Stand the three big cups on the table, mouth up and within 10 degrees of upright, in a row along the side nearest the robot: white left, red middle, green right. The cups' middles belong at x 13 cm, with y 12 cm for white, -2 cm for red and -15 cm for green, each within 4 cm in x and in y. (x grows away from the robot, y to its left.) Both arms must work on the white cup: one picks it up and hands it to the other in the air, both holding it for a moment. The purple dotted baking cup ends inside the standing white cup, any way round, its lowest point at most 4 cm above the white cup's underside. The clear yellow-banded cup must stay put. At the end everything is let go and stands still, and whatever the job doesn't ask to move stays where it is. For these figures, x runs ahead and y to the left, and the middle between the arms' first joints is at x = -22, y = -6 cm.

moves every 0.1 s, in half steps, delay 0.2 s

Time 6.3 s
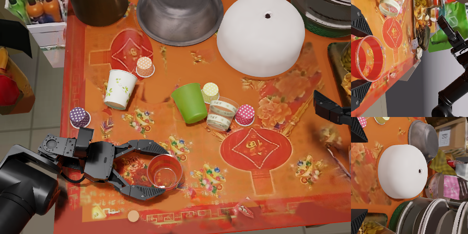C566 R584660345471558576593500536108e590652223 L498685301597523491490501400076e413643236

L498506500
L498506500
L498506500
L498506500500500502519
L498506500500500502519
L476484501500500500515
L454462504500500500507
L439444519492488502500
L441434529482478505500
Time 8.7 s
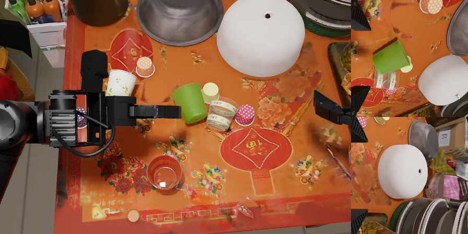C566 R584660345471558576593500536108e590652223 L497673336558576529581443485094e418638249

L523502553459468514500
L516498541471476512500
L512496529478484507500e518458543
L505496516490492503500e497470524
L494498508
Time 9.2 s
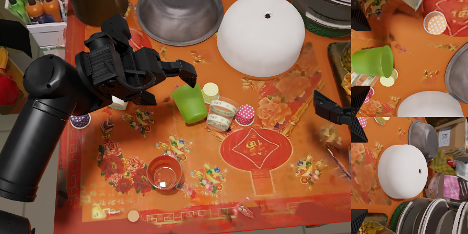C566 R584660345471558576593500536108e590652223 L501674346543589515586454524094e432632264

hold
hold
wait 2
L510512503
L518528503
L528546503
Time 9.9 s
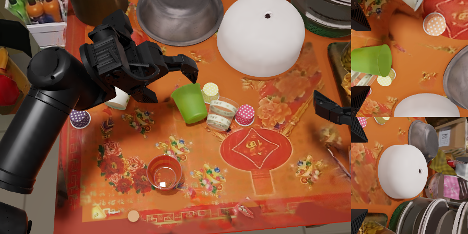C566 R584660345471558576593500536108e590652223 L501674348542590514586456527094e432629266

L532556502498502500500e513490513
L530556500e513486513
L518548507
L514534505
L512522503
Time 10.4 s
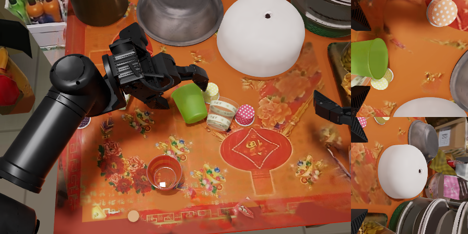C566 R584660345471558576593500536108e590652223 L509687349542590514586456526094e435628268

L506510504500502500487
L502502502500502500487
L500498502500500500484
L502496500500500500490
L502498500500500500490e488490505
